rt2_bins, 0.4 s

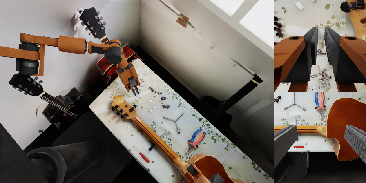R 377 -401 311, 24 2 -97, -1 -100 -2, 72. L 470 25 59, -10 -46 -88, -98 20 0, 10. Camera 318 -137 979, 17 17 -97, 70 -71 0

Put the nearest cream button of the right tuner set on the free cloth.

0 128 128 128 128 128 128 2 107 64 116 128 128 160 233
